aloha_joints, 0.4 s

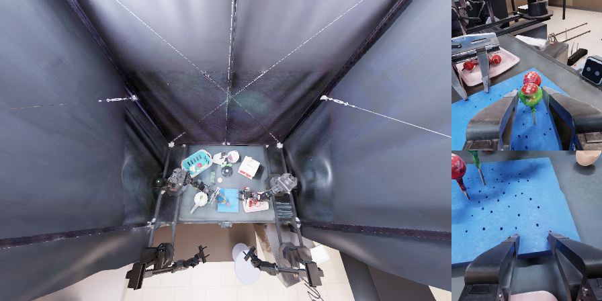R joints 36 14 58 55 -52 -17, -101 -97 29, 15 88 -46, 99 -16 2, 31. L joints -11 23 50 19 -67 -1, -153 23 83, -48 -87 -13, -87 49 -9, 26. Camera -252 44 1246, 44 -3 -90, 0 -100 3
[-0.184, 0.401, 0.878, 0.337, -1.171, -0.009, 0.42, 0.625, 0.248, 1.009, 0.961, -0.916, -0.300, 0.50]

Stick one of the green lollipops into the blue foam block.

[-0.184, 0.446, 0.878, 0.331, -1.204, 0.013, 0.14, 0.625, 0.248, 1.009, 0.961, -0.916, -0.300, 0.49]
